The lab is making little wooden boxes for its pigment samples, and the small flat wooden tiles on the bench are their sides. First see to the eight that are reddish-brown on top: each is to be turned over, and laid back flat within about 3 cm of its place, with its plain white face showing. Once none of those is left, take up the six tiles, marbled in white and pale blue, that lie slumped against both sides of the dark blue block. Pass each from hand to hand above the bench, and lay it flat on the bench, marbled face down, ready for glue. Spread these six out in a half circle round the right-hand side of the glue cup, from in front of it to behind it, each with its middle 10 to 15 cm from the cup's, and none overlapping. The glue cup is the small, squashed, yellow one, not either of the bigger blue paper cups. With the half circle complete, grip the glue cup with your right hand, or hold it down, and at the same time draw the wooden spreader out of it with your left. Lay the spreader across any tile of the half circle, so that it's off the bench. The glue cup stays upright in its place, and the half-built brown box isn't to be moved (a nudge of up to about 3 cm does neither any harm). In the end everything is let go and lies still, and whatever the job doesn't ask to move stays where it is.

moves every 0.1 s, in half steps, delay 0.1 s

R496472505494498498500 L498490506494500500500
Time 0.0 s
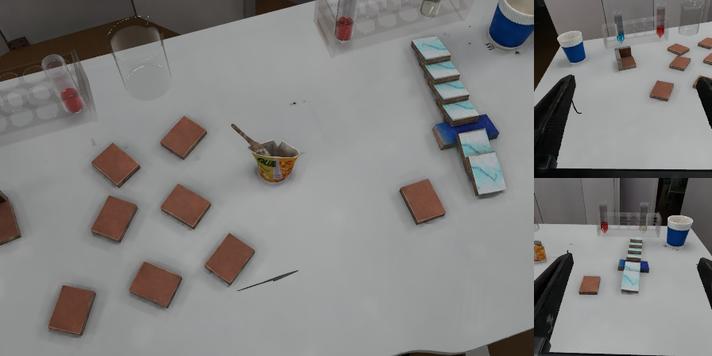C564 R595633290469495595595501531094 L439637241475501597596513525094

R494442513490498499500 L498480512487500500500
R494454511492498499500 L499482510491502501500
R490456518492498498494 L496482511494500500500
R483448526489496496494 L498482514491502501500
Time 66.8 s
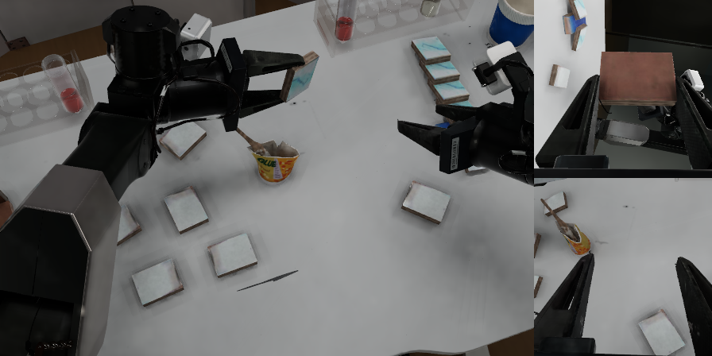C564 R550647339444553563582527551061 L511641350594520528518402510056

R542512507492506493500 L472538529518494510490
R537510508492506493500 L480544529517496512490
R543516510488504492500 L480546538528496517490
R549520511487506489500 L481550540533494521490
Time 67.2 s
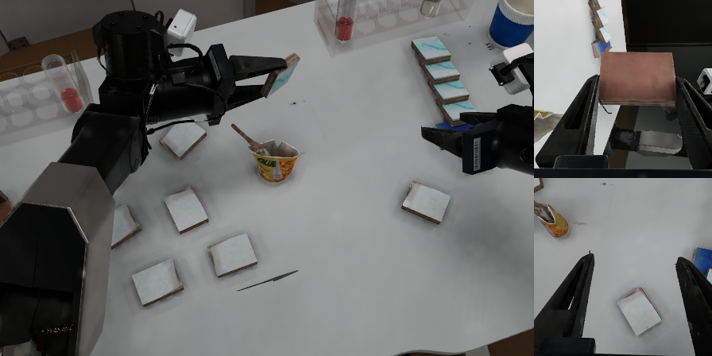C564 R558651340449562560585525546061 L507649356591523534527404493056

R548522515487506489500 L484556537531494522490
R540524513485506489500 L490550532529496522490
R538526512485506489500 L492544531531496522490
R534522513487506487500 L495540528530496524490
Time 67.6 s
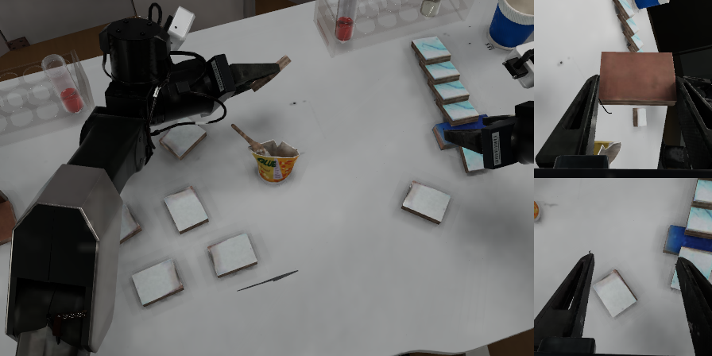C564 R567656341456571554588523542061 L504658364586528543542413473056

R532524512485508487500 L496538526530498524490
R528522511485506487500 L499534523530498524490
R526522510485506487500 L502534520527498526490
R524522510485506487500 L503532516527500528490
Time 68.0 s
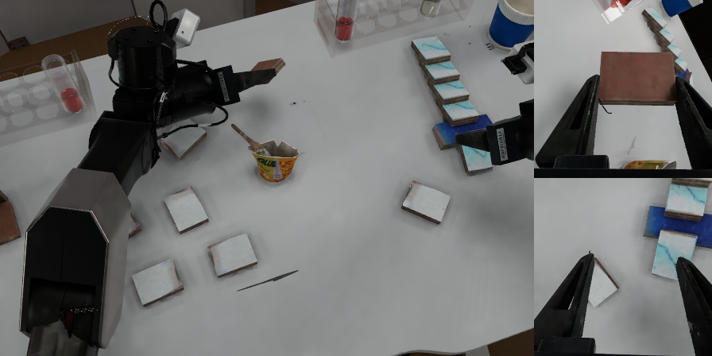C564 R572661342465581547592518536061 L502666370578533553559433455056

R520522509485506487500 L504528514529500528490
R518520510485506487500 L502526513527500528490
R516520509485506487500 L503524511527500528490
R512518508487506487500 L503526511524500529490
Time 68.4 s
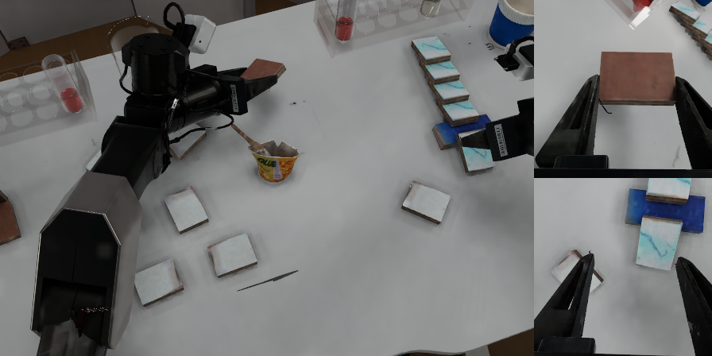C564 R576665343475588539594513531061 L502671373571536561570456444056

R511518506487506487500 L503524509524502531490
R509516505485506489500 L504522508524502531490
R505516504485504489500 L502518507521502528490
R503510505492502491500 L503512503513500519490
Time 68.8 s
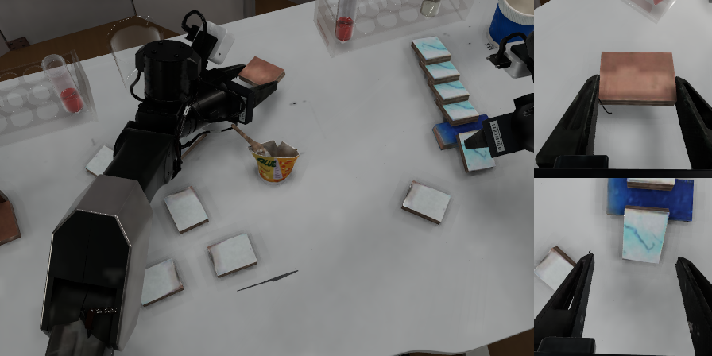C564 R578668344483593532596509527061 L502674375564540566576480438056

R501510504492504491500 L501512503513500519490
R503512503489506490500 L501516503517502526490
R501510504492502493500 L504510501513502519490
R501508504492502491500 L506506500504502506490
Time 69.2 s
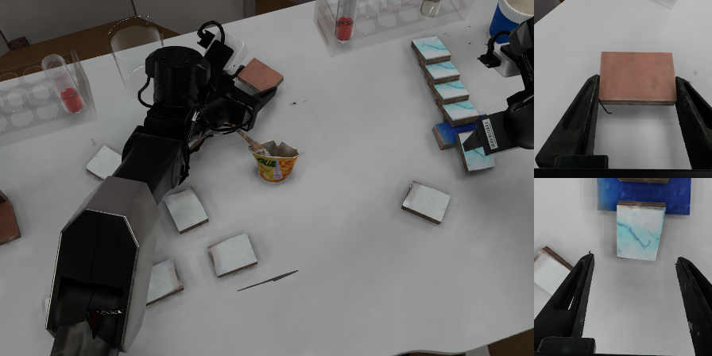C564 R579671344489596525597504524061 L501677375558542570578499437056

R501510503489504488500 L502510501
R499508504492504493500 L499508502
R499504502 L497506501
hold
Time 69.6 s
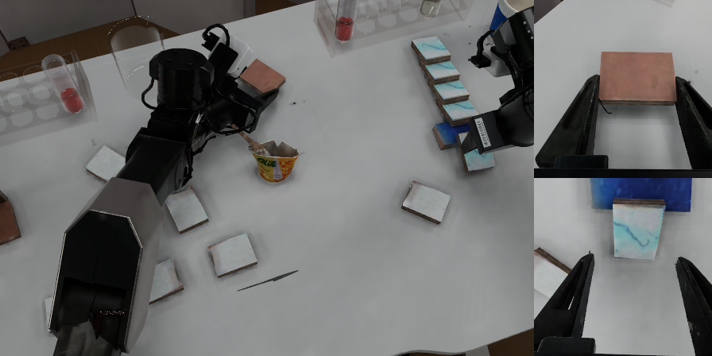C564 R579672344494598520598501522061 L502678376558542570577499437056

hold
hold
hold
hold
R499520508 L498510499
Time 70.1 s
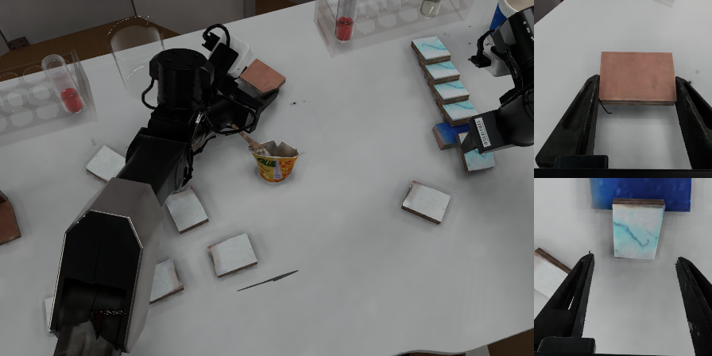C564 R579672344495598520598501522061 L502678376558542570577499437056

R498542512 L499520497
R501550509 L499526497
R503548503 L499530497
R501534503 L499522497
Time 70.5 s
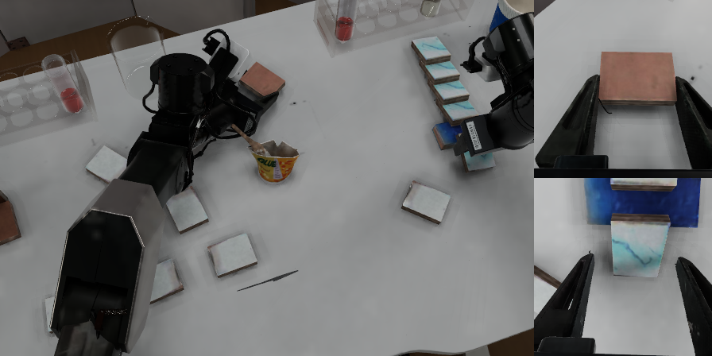C564 R578678346494598521598501522061 L502680376558542570577500437056

R503530499 L499516497
R503518499499500497460 L499510497500500500514
R503510497499500497460 L500506500500500500513
R501504498500498500460 L500504500500500500511
